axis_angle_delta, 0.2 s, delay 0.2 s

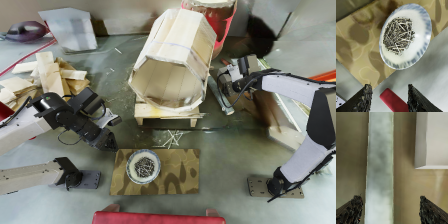R 433 -264 86, 48 17 -86, 36 -93 2, 58. L 92 221 162, -23 -48 -85, -35 -77 53, 37. Camera -85 4 732, 51 4 -86, 4 -100 -2

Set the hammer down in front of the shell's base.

right position: 3.0 2.2 -0.4; rotation: 0.20 -0.98 0.05 4.0; gripper: 5.8
left gripper: 3.8
